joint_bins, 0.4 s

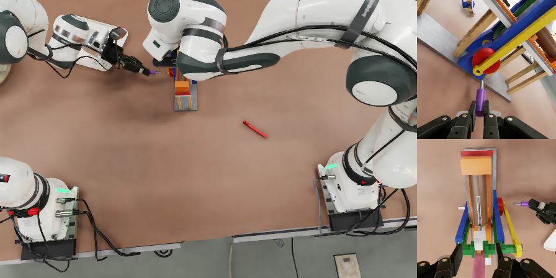R joints 63 19 -4 -103 -25 130 -103, 411 22 249, 37 -3 -93, 7 100 0, 48. L joints -13 45 -2 -106 -67 104 101, 455 169 50, -43 -83 -36, -70 5 71, 14. Camera -210 -24 1088, 33 -2 -94, -9 -100 -1

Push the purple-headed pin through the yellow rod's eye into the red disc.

128 128 128 128 128 128 128 137 128 128 128 128 128 128 128 1
